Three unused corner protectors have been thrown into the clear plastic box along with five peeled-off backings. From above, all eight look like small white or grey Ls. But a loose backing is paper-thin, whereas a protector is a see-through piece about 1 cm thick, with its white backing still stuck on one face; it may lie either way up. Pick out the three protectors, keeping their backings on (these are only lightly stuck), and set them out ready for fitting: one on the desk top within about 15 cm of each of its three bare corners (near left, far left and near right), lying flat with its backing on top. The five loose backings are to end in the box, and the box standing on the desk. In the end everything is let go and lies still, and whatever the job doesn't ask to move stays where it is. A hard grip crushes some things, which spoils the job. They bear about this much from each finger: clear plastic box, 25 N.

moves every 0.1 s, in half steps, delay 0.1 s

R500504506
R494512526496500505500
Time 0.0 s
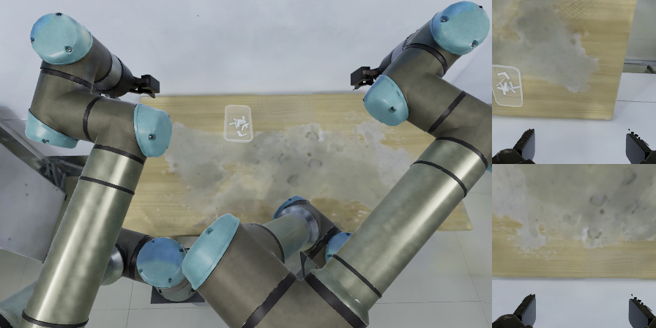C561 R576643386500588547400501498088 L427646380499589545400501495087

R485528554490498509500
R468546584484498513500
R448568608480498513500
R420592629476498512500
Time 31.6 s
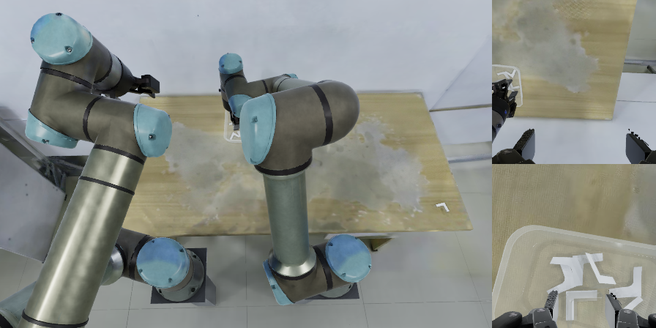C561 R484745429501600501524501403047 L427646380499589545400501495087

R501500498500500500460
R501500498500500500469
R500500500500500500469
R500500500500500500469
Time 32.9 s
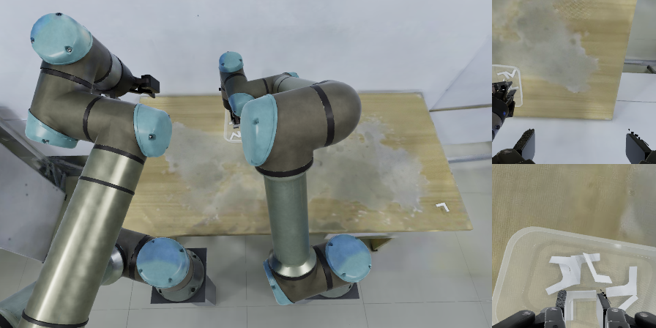C561 R484742428501600501524501403031 L427646380499589545400501495087

R499468504
R499468504
R499468502
R499466502
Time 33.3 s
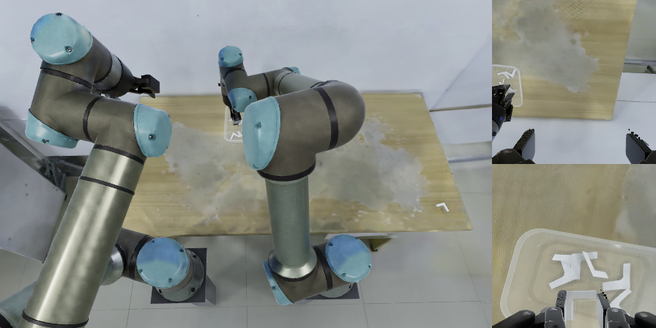C561 R484738428501600501524501403031 L427646380499589545400501495087

R499466502
R499466504
R499468504
R499478504
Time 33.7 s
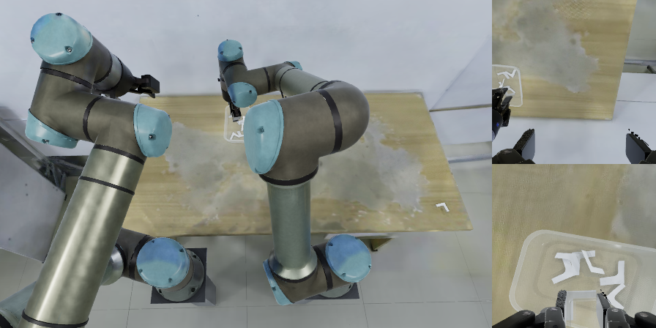C561 R484731428501600501524501403031 L427646380499589545400501495087

R499488502
R499496502
R499496502
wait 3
R503498499500502500490
R513502490495508502490
R529506477487518501490
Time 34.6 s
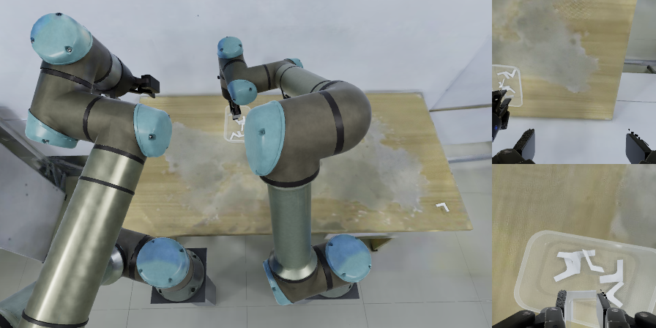C561 R484729428500600501524501403031 L427646380499589545400501495087

R544510461478528502490
R554508446471538503490
R562506432465546505490
R567502419460556503490
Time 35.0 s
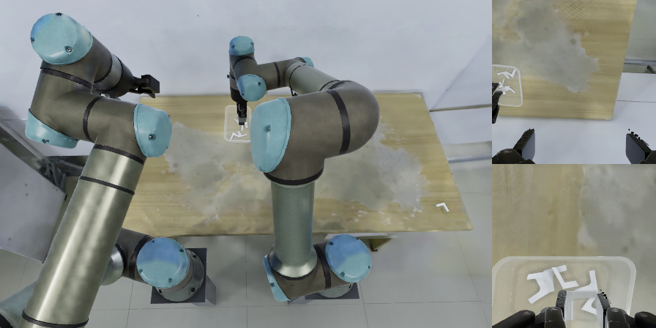C561 R492731421498599487505487401031 L427646380499589545400501495087

R570496407454562503490
R567484398448570501490
R562472389442574500490
R554460386436580498490
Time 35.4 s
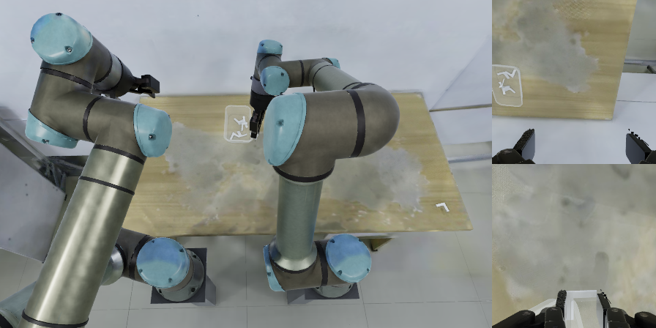C561 R504729404485591461467458415031 L427646380499589545400501495087

R544446386432584496490
R533432391429586495490
R522418397422586495490
R513406408418586495490
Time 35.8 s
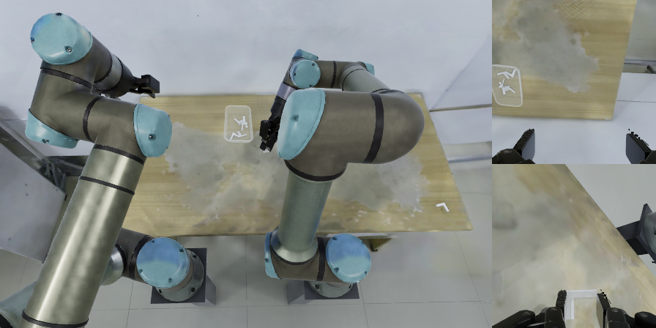C561 R512718383459569440433433468031 L427646380499589545400501495087

R505396422414584493490
R501388440412580495490
R499384459409576496490
R499384476408572499490
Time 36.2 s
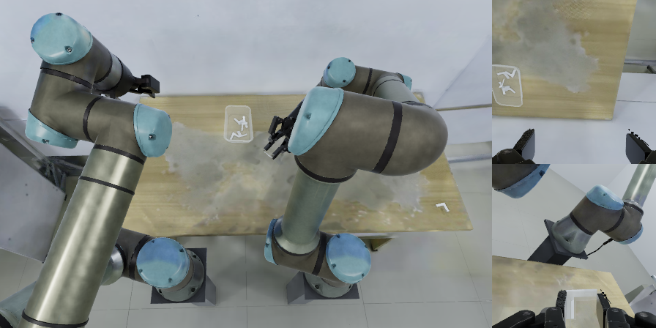C561 R513699370428536441434439543031 L427646380499589545400501495087

R499386491407566501490
R502392505409560506490
R509398516411554507490
R514408525416548511490
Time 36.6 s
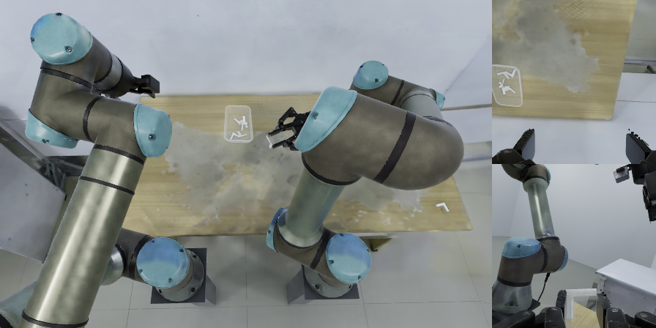C561 R514678368407505464463480591031 L427646380499589545400501495087

R517416528421542514490
R520428532429536515490
R522440531438530514490
R521452528447524513490
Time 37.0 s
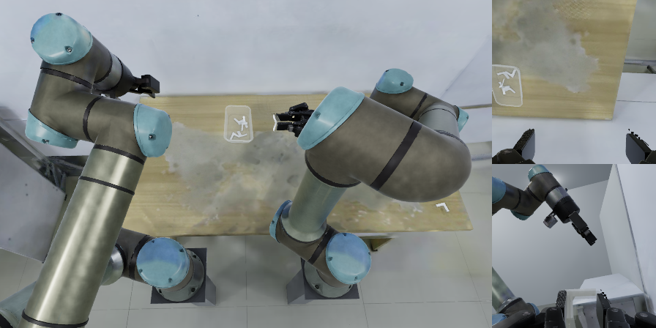C561 R517663374401486492488526596031 L427646380499589545400501495087

R519462523458520513490
R515472517470514511490
R511484511482508508490
R504494506492504503490
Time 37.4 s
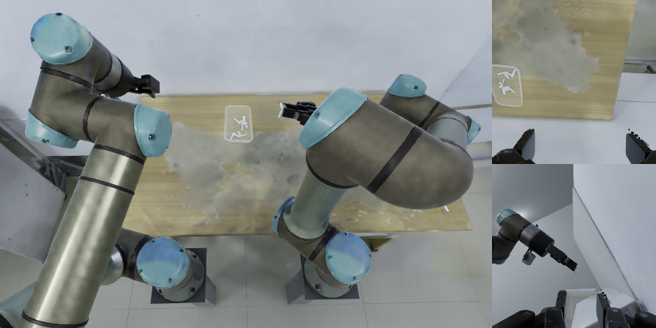C561 R520656378403479508496548588031 L427646380499589545400501495087

hold
hold
hold
hold
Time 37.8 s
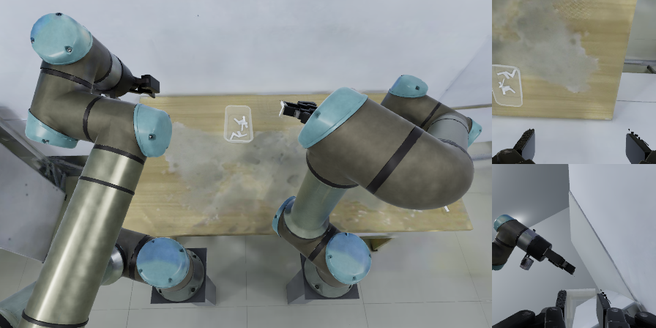C561 R520655378403478509497550587031 L427646380499589545400501495087

L505502504501500498500
L521504513501496492500
L543510526505492483500
L569516538506490470500
L589520547507488462500
L607522550505486455500
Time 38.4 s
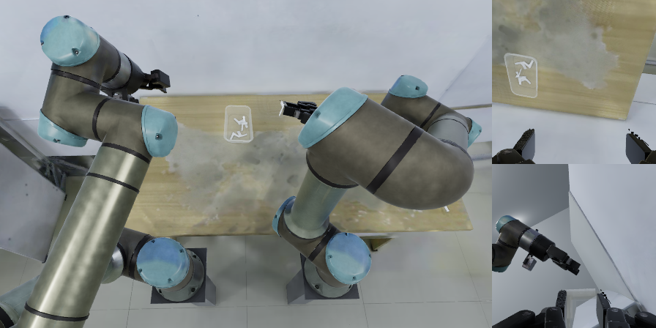C561 R520655378403478509497550587031 L436648385508587548402515491087

L621522547504484448500
L632520540500486442500
L641518531495488438500
L643514519491490436500
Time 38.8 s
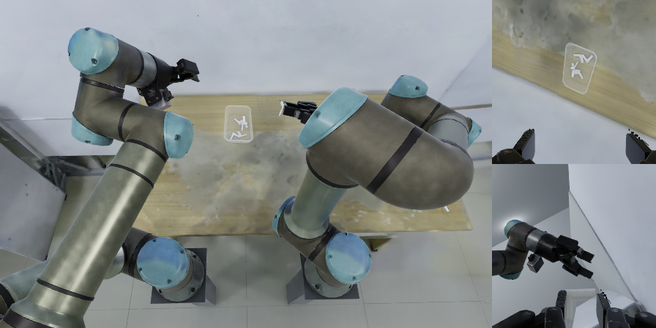C561 R520655378403478509497550587031 L458651393533579551413547482087

L642512506487492436500
L637508491482494437500
L631508475477498439500
L619504462476502443500
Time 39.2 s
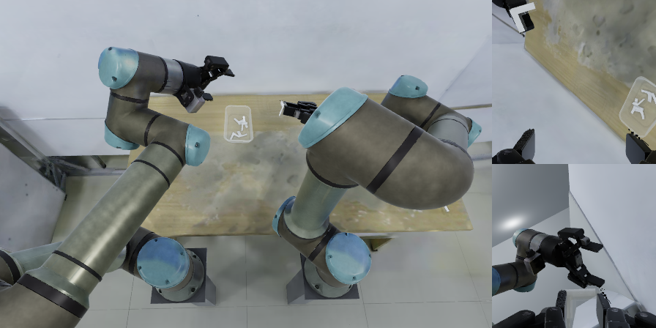C561 R520655378403478509497550587031 L484653394560565547440575473087

L604502449473506448500
L590500443473508455500
L573500441473510459500
L559500444477510467500
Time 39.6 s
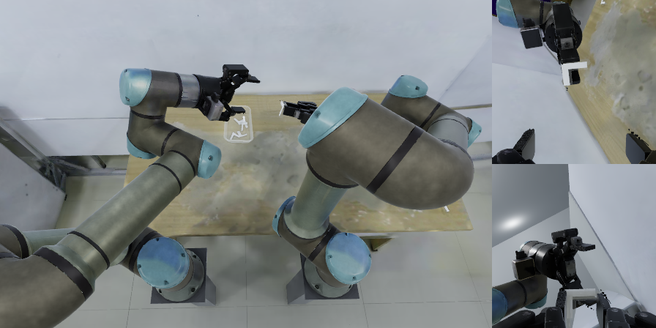C561 R520655378403478509497550587031 L503653385580548535466585461087

L544500449480510475500
L532500459483508483500
L519502475489504489500
L508502490495502496500
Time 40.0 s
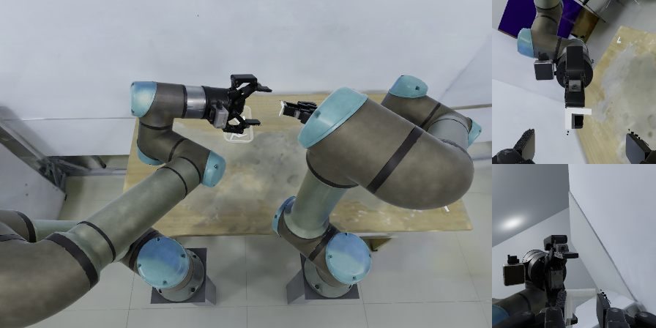C561 R520655378403478509497550587031 L511653376589539525477585452087

hold
hold
hold
hold
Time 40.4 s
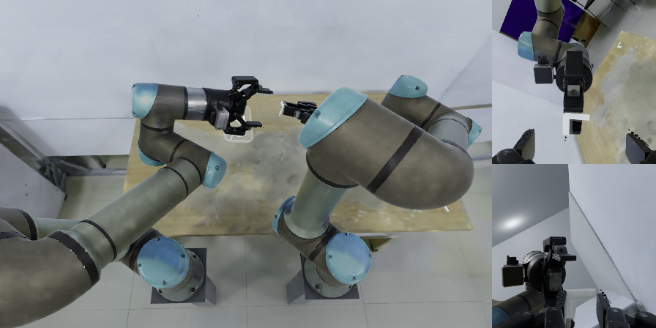C561 R520655378403478509497550587031 L511653376589538524477584451087

L507500503501502503460
L514502503500504506460
L516504504499506508460
L514504503499506508475
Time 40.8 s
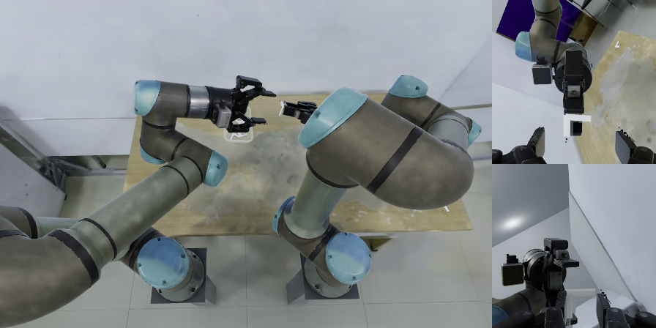C561 R520655378403478509497550587031 L513654376589540523474584452063

L514502503501504507490
L516502504501504507500
L511502504500504504500
L509502504
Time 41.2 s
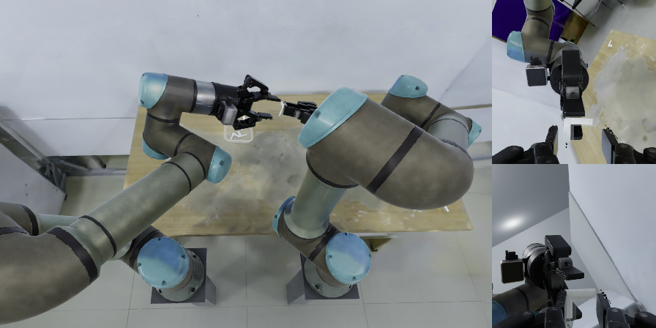C561 R520655378403478509497550587031 L515654377587544520469582452046

L510504502499502502500
L510504502
L508504501
L506504500499502502500
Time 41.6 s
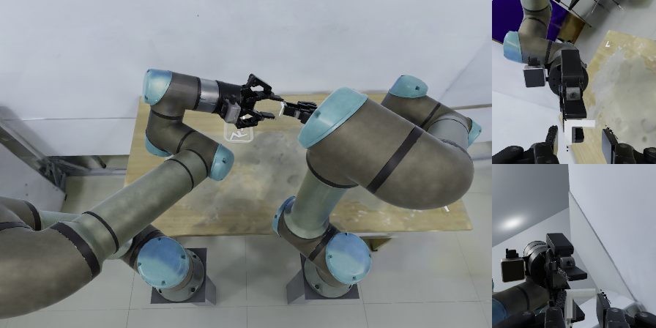C561 R520655378403478509497550587031 L517655377587545519468582453046

L506502500
L506502502
L506502500
L506502502
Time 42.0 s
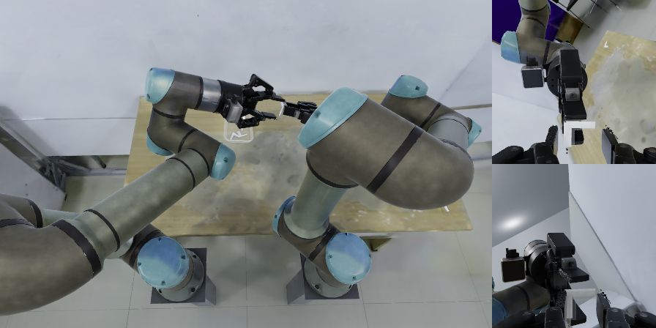C561 R520655378403478509497550587031 L518655378587546518467581453046

L506502500
L504502501
L506502500
L506502502
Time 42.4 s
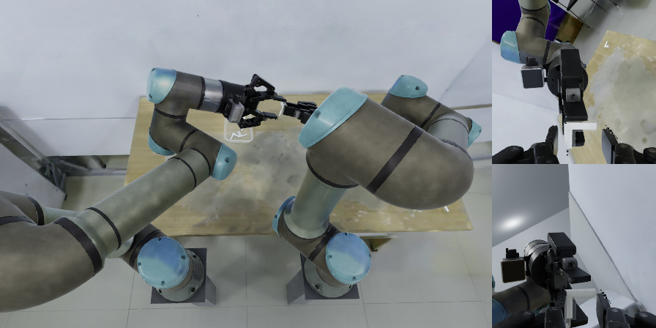C561 R520655378403478509497550587031 L519656378587546518467581453046

L506502500
L504502500
L504502500
L504504501
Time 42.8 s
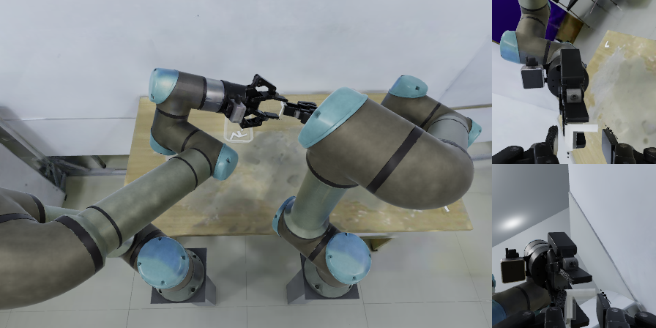C561 R520655378403478509497550587031 L520656378587546518467582453046

L502504501500500500460
L503502499500500500460
L501502498500500500460
L503500499502500501468
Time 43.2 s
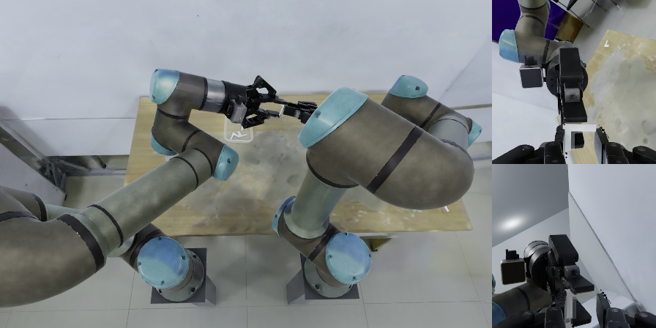C561 R520655378403478510497550586031 L520657378587546518467581453032

L501500498502500501468
L501498498500500500468
hold
hold
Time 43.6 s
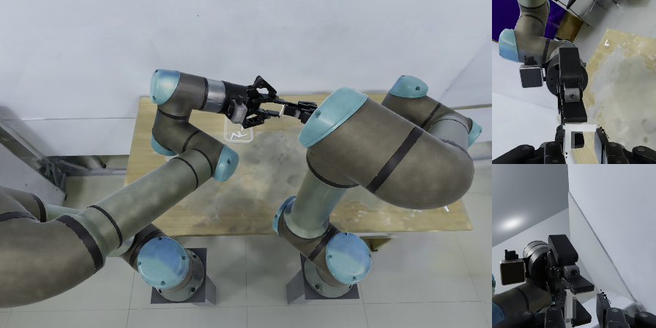C561 R521655378403478510497550586031 L520657378587546519467582453032

hold
hold
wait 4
R498500499500498500540
R498500499500498500540
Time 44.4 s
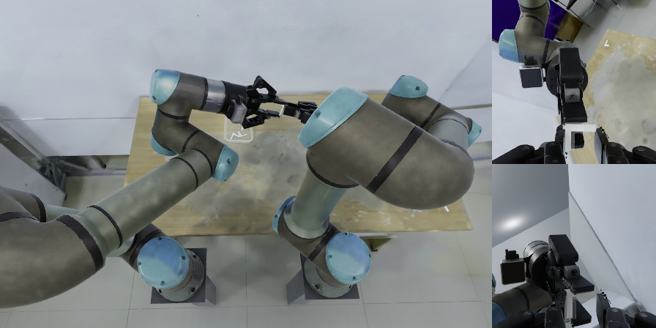C561 R520655378403478510497550586031 L520657378587546519467581453032

R498500499500500500540
R500500500500500500540
R500500500500500500533
R500500500500500500520
